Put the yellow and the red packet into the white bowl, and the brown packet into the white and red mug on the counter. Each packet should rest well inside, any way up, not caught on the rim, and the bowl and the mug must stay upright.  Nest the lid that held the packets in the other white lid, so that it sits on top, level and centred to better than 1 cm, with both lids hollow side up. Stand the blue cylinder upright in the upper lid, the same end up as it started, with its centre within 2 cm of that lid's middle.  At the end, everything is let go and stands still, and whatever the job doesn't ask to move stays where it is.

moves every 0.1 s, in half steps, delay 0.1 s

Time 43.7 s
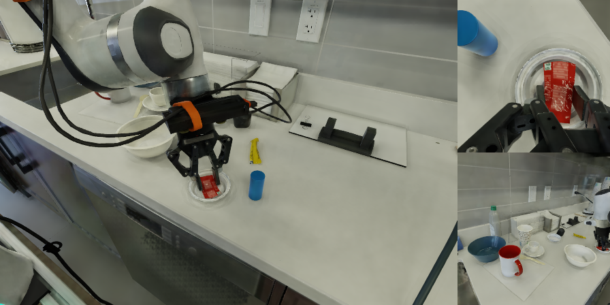C539 R487593341519593469409505460033e416446306

R400384574503514503490
R376410594503518503490
R366434601503520505490
R361458602501522504490
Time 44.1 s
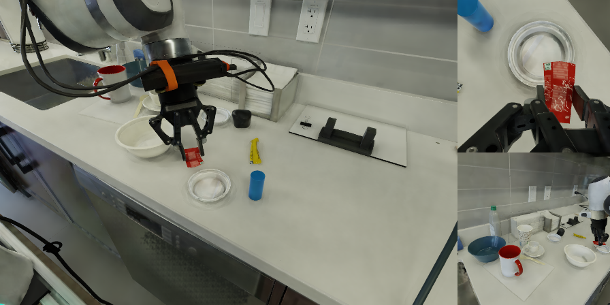C539 R474581354518594470406507466033e409444301

R363474602498524506490
R373482597498522506490
R383488592496520505490
R403494576496516505490
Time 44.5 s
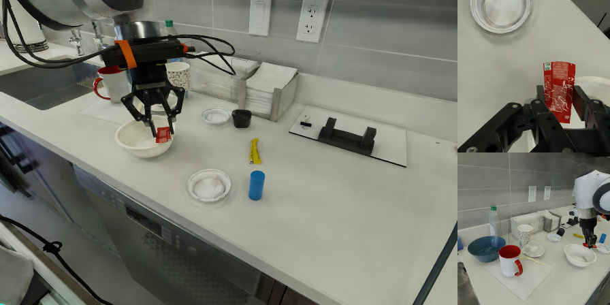C539 R455579371515594469403507476032e406444305

R419496562496514505490
R446494537496510507490
R465490518496508507490
R478486503496506507490
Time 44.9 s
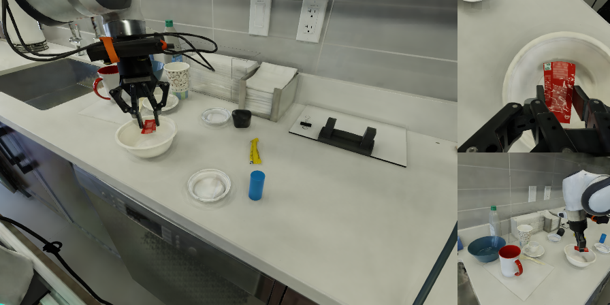C539 R449581378514594469402508480032e406445309

R480484498496504507490
R480482496496504507490
R480482496496502507490
R482484498
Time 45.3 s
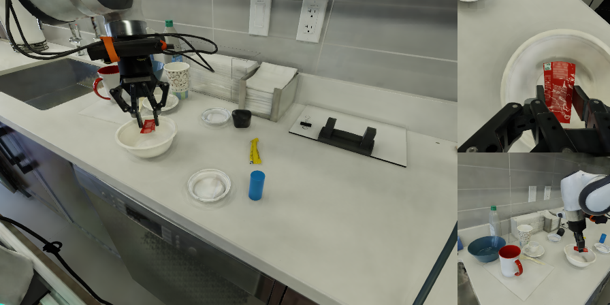C539 R448580378512594467402506482032e406445310

R487488500
R492492497
R499494496
R502496494
